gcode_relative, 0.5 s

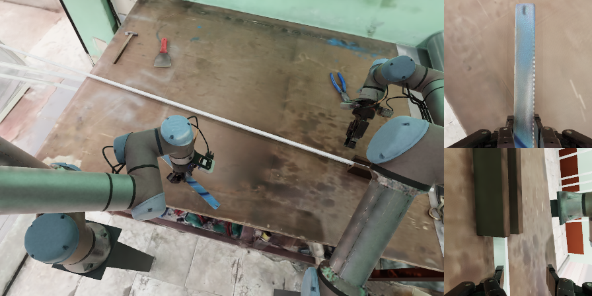R 557 -388 100, -79 13 -60, -58 15 80, 54. L 297 179 64, 0 0 -100, 87 -49 0, 26. Camera -3 21 874, 48 7 -88, 23 -97 5

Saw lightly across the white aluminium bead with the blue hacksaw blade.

T1 G91 G1 X41.3 Y50.8 Z25.9 A-4.9 B3.1 C-23.1 S46.7
T2 G91 G1 X68.6 Y-102.6 Z24.3 A-11.3 B-8.5 C-18.6 S0.0
